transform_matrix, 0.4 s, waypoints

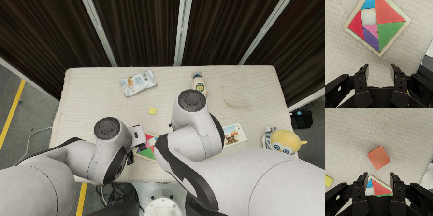R 381 -78 143, 1 1 -100, -96 -28 -1, 41. L 323 135 83, 0 0 -100, -94 -35 0, 41. Camera 183 -17 866, 40 2 -92, 1 -100 -1
right matrix: 0.285 -0.959 0.007 0.381 -0.959 -0.285 0.011 -0.078 -0.008 -0.009 -1.000 0.143; gripper: 0.041
left matrix: 0.349 -0.937 -0.004 0.323 -0.937 -0.349 -0.002 0.135 0.000 0.005 -1.000 0.083; gripper: 0.041

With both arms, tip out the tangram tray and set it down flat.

right matrix: 0.427 -0.904 -0.002 0.396 -0.904 -0.427 0.005 -0.024 -0.005 0.000 -1.000 0.059
left matrix: 0.445 -0.896 0.004 0.324 -0.896 -0.445 -0.002 0.127 0.004 -0.003 -1.000 0.039
